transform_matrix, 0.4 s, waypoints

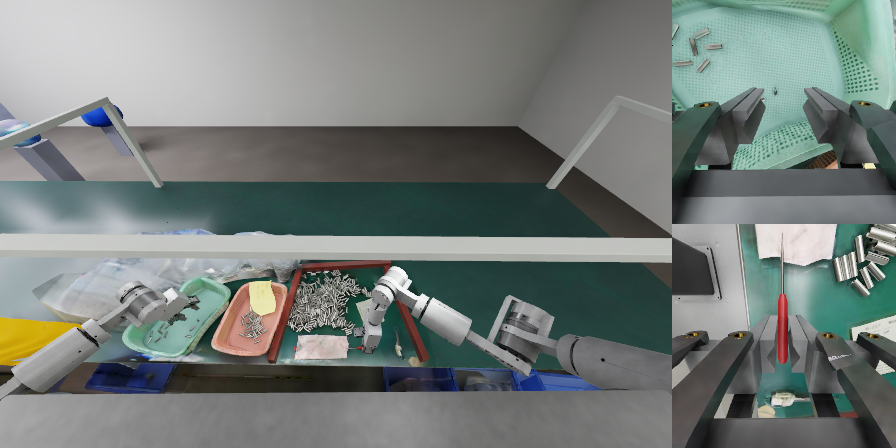R 393 -105 54, -4 5 -100, 100 -3 -5, 10. L 503 571 106, 29 13 -95, 73 -67 13, 38. Base. Camera 103 -1 966, 72 0 -70, 0 -100 -1
right matrix: 0.035 0.998 -0.044 0.393 0.998 -0.033 0.055 -0.105 0.053 -0.046 -0.998 0.054; gripper: 0.010
left matrix: 0.617 0.733 0.286 0.503 0.734 -0.667 0.126 0.571 0.283 0.132 -0.950 0.106; gripper: 0.038
base: 0.000 0.000 0.000

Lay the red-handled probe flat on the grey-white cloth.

right matrix: 0.065 0.998 0.014 0.403 0.975 -0.067 0.210 0.018 0.211 0.000 -0.978 0.046; gripper: 0.004
left matrix: 0.616 0.734 0.286 0.503 0.735 -0.666 0.126 0.572 0.283 0.132 -0.950 0.106; gripper: 0.041
